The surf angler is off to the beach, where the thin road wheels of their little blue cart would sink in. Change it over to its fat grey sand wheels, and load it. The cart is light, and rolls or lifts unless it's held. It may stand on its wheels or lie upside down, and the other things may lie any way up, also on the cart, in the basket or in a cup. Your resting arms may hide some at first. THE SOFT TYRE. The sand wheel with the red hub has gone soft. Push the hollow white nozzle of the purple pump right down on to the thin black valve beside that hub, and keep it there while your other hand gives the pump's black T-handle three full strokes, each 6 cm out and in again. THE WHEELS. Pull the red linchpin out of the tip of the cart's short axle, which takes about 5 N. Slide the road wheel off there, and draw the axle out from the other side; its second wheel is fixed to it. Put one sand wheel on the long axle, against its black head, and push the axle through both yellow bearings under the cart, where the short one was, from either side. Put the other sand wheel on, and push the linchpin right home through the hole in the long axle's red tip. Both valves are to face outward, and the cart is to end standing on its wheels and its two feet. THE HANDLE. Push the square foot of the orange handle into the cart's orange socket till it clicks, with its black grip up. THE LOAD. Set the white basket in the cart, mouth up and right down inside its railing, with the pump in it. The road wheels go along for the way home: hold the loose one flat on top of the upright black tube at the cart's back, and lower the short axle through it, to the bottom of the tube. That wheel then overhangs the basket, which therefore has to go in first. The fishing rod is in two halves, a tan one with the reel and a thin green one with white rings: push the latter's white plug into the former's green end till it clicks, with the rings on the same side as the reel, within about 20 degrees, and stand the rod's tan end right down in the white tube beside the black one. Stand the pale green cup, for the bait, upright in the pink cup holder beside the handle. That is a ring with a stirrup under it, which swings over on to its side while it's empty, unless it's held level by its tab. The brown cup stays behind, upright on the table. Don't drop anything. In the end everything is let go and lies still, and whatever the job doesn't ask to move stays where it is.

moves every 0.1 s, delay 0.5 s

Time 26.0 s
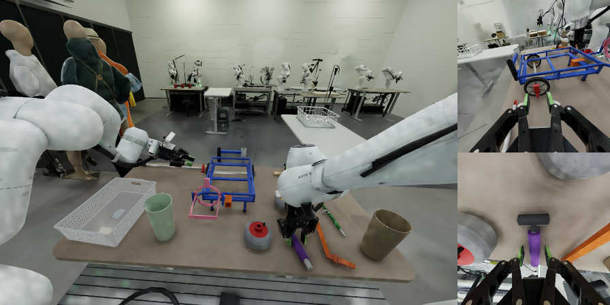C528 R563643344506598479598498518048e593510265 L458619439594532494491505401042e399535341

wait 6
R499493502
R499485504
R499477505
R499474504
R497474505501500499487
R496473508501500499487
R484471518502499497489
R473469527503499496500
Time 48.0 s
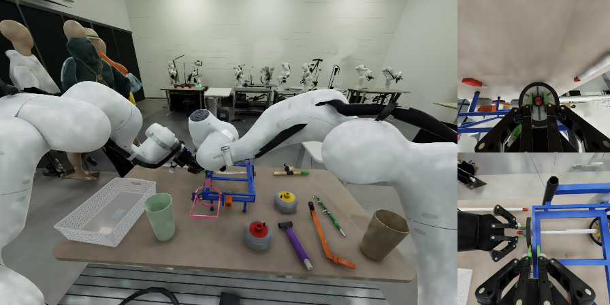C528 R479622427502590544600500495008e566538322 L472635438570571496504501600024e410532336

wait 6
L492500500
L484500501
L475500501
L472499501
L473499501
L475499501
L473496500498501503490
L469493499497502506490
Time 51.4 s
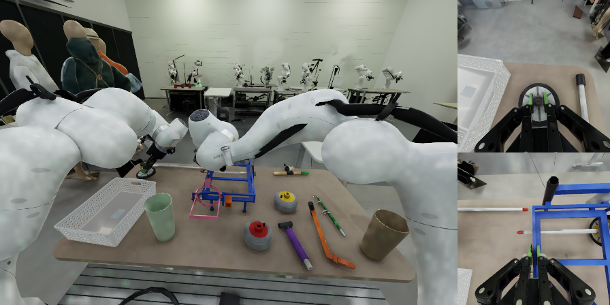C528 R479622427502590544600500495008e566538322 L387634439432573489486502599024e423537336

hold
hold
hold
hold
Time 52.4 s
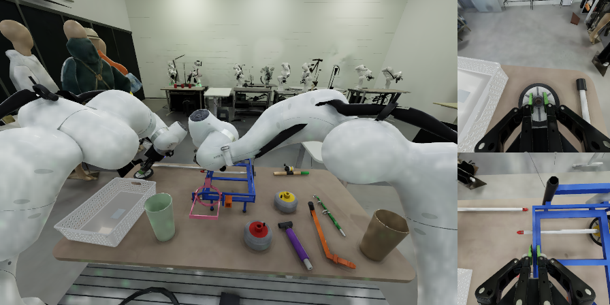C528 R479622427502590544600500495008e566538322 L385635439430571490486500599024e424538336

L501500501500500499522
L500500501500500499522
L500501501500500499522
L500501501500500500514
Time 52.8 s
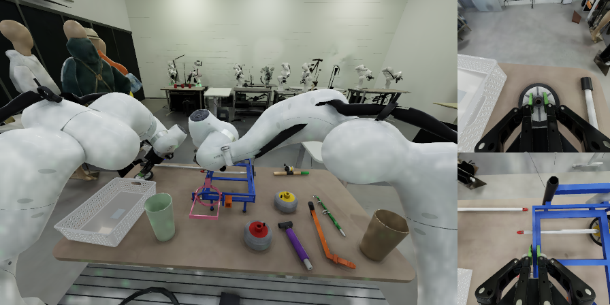C528 R479622427502590544600500495008e566538322 L384639439430571490486501599024e424539337

L500501500500500500505
hold
hold
hold
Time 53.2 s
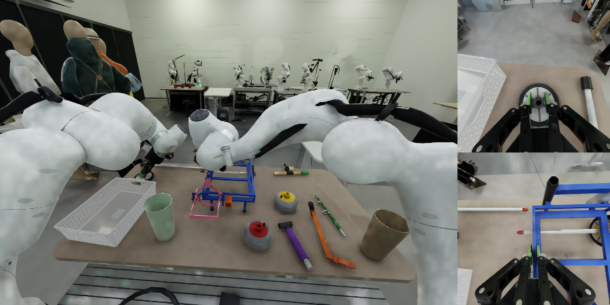C528 R479622427502590544600500495008e566538322 L384639439431571490486501599036e424539337

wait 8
L502493500
L504486499
L505475494
L505470490
L502471485
L501475483
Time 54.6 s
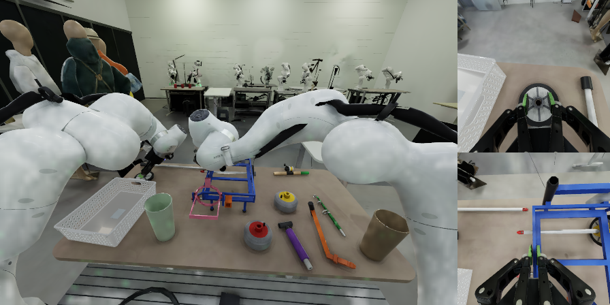C528 R479622427502590544600500495008e566538322 L384639439431572490486501599046e424539337

R498505501498500497492 L499483485
R496510503496500494492 L499488489
R493515505492500491492 L499495494
R491518506490500490492 L499498497
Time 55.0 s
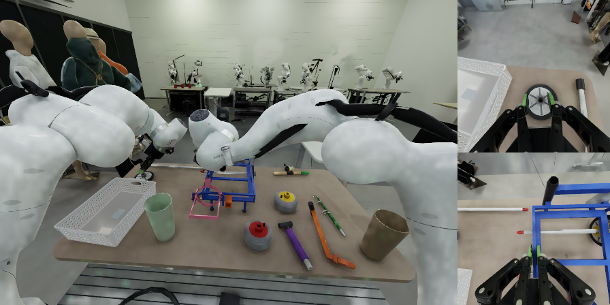C528 R479622427502590544600500495008e566538322 L386630437431572490486501599046e423535333

R493515505492500492492
R494510504495500494492
R497503502497500497492
hold
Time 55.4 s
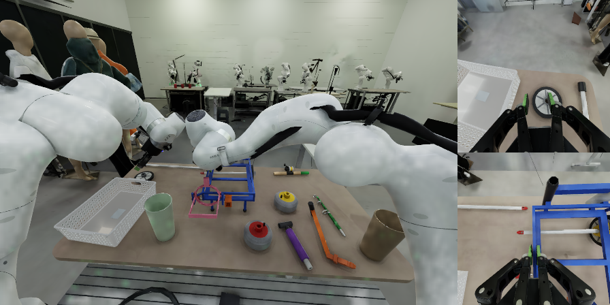C528 R478624428507591541600495496008e563543324 L386623432431572490486501599046e421529328

R500500499499500500522
R501500498500500500522
R501500498500500500521
R501502498499500500513
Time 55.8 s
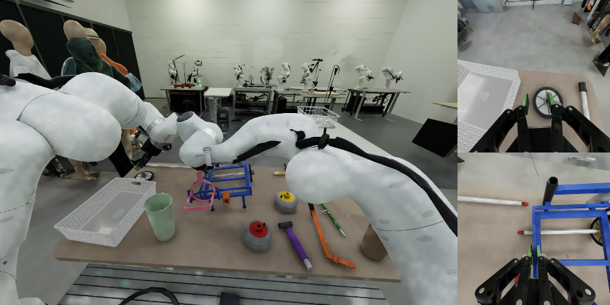C528 R476630430516593533599484497008e554556329 L386623432431572490486501599046e421529327

R500502500
hold
hold
hold
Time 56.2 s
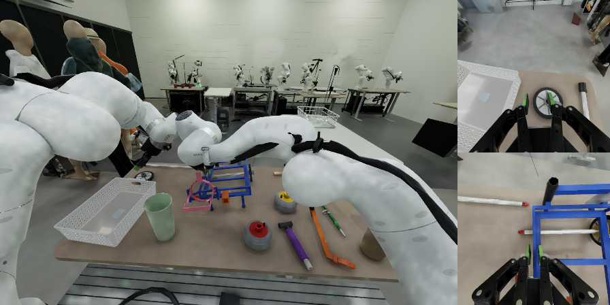C528 R476629430517593532599483497022e553558329 L386623432431572490486501599046e420529327

hold
hold
hold
hold
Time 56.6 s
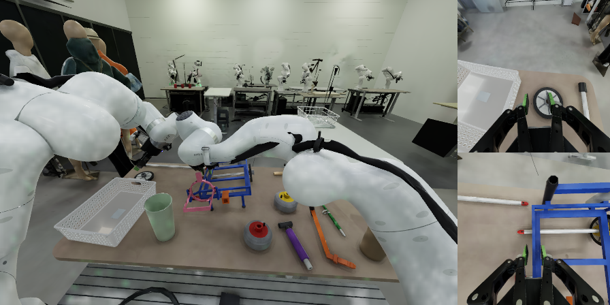C528 R476630430516594531599484498030e554557329 L386623431431572490486501599046e420529327

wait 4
R499496493
R498493485
R498489478
R499488476
R501488479499503504520
R503487480498506508520
R515478488497513516518 L509500499500500498495
R523471491496519522509 L518500498500501495495
R537466497497522524500 L537499496501501490500
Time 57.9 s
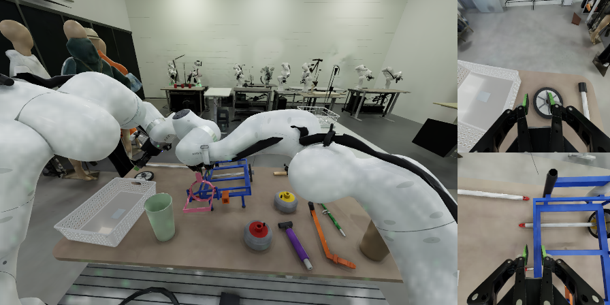C528 R475626424517594531599483498030e555552326 L386623431431572490486501599046e420529327

R542467498497524523500 L549499494501501487500
R545471498498525522500 L561499492501502485500
R548472499498526520500 L565500492501502484500
R553478498499526518500 L567498493501502483500
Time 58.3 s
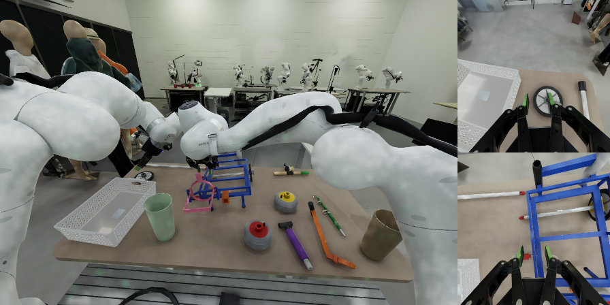C528 R477618417505596526598500483050e564540322 L388623431432573490487501599043e420528327

R554482498499525517500 L566497494501502483500
R558492498500526516500 L566496494500503484500
R559498498500526514500 L567496493499503485500
R554512500500525512500 L568494493498502485500
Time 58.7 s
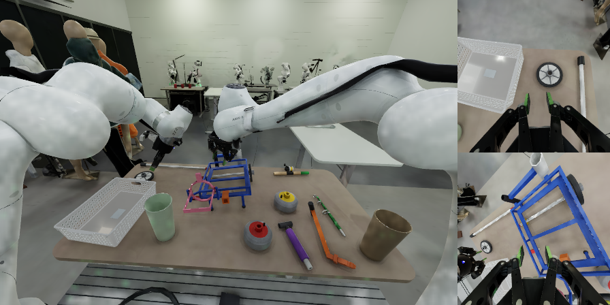C528 R495603418481595525580530447050e582523310 L411622429448585493489501599041e420525323

R547521502500523510500 L567494494497502485500
R536536511501519508500 L566496494496503485500
R528542516502517506500 L567498494496503485500
R518539520502513505500 L565501493496502486500
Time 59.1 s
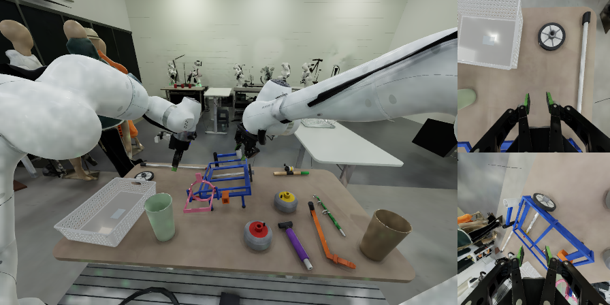C528 R518596419470589534544544422050e590514295 L440620426469595496493502600041e420524320

R515533520502509503500 L563503493496502486500
R513519515501506501500 L553507495496502488500
R512512510501504500500 L543509497497501490500
R506503504 L528509498498501494500
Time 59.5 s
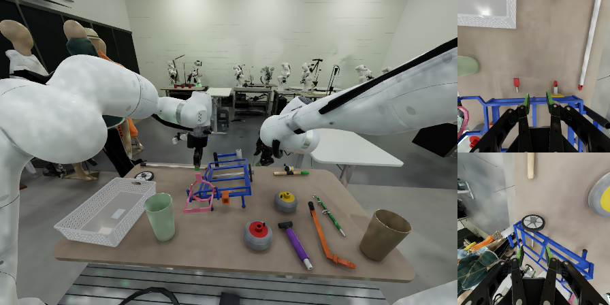C528 R536607422470585543510548413050e592513291 L469618423491599493498507600041e423526321

R503501501 L520507499499501496500
L509504500
R502500500 L503502501
R502500499 L500501501
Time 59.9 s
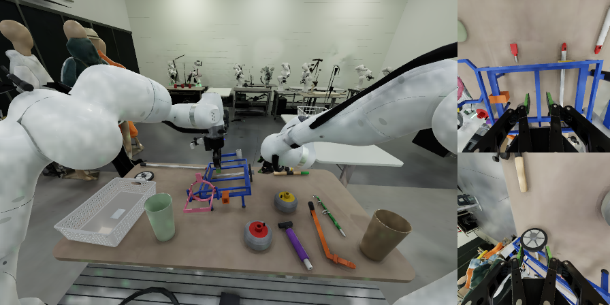C528 R542619429472583548498550413050e592516301 L493619419510599488502512599041e428530324

R502501499
hold
hold
hold
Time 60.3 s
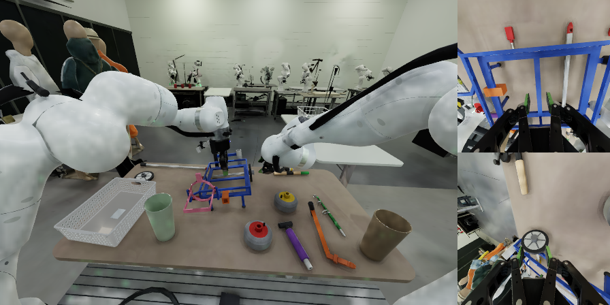C528 R542619430472583549497550414050e593517302 L500621419514598486504514599041e430533326

hold
hold
hold
hold
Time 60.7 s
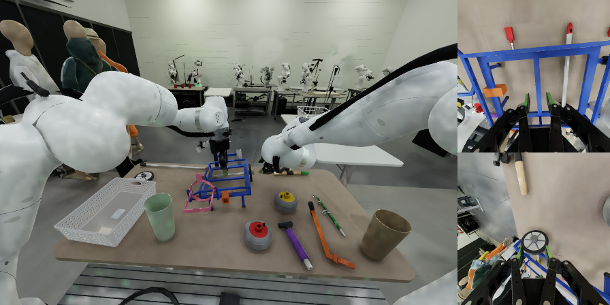C528 R543620430472583549497550414050e593517302 L500621419514598486504514599041e430533326

hold
L501507499
L502513498
L503518498
L503518498
L503516498
L503515498
L503511499
L502509499
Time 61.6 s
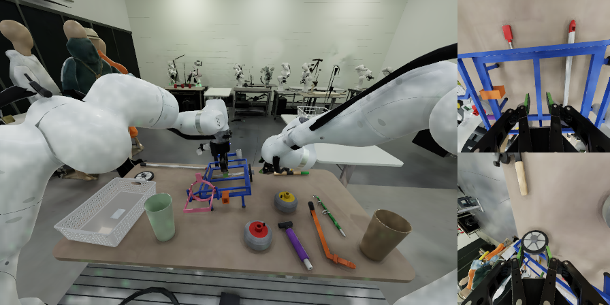C528 R543620429472583549496550414050e593517301 L501625418514598486504514599041e430534326

L501504499500500499460
L501501499500500499460
L500499500500500500462
L500499499500500500472
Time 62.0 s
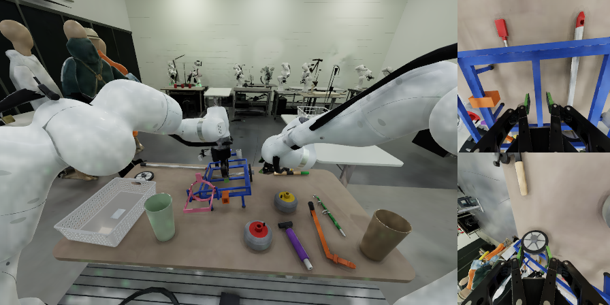C528 R543620429472583549496550414050e593517301 L502632418514598486504514599041e432535327

L500499499500500500481
L500499499500500500485
L500499499500500500485
L500499499500500500485
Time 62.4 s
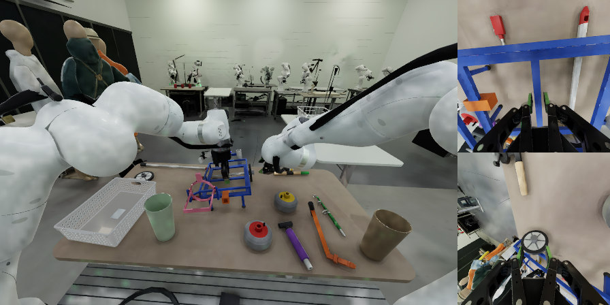C528 R543620429472583549496550414050e593517301 L502634418515598486504513599024e432535327

hold
hold
hold
hold
hold
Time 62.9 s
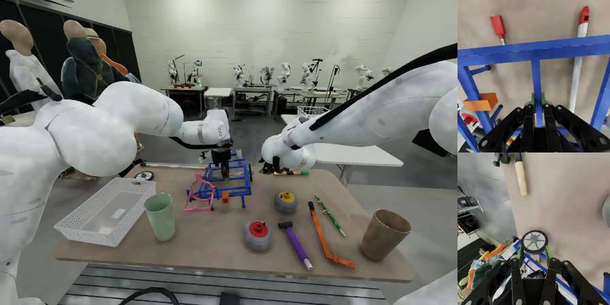C528 R543620429472583549496550414050e593517301 L502634417515598486504513599015e432535327

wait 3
L500498500503500503490
L501495499507500505490
L504492496511500508490
L504492494512501509490
L502494496509500508490
L501496498507500505490
L498498502504500503490
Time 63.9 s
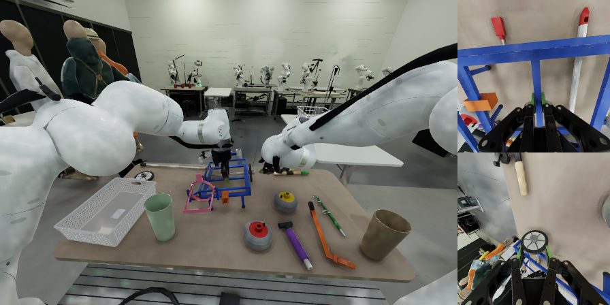C528 R543620429472583549496550414050e593517301 L502633418513599489504511599015e432535326

hold
hold
hold
hold
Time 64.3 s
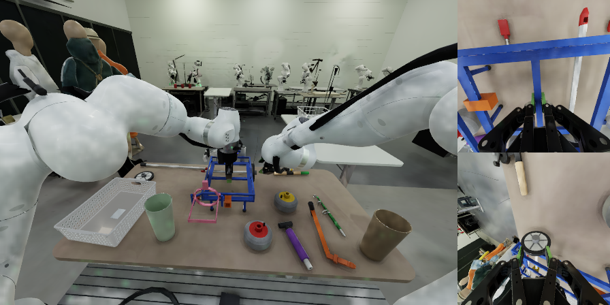C528 R543620429472583549496550414050e593517301 L504630415501600503504497600015e434531320

hold
hold
hold
hold
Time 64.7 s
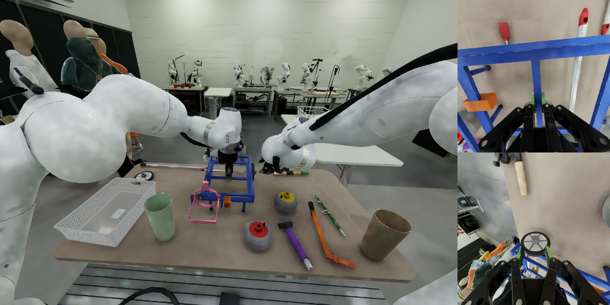C528 R543620429472583549496550414050e593517301 L504630415500600505504495600015e434531319

hold
R499505503
R498510506
R496516509500500501500
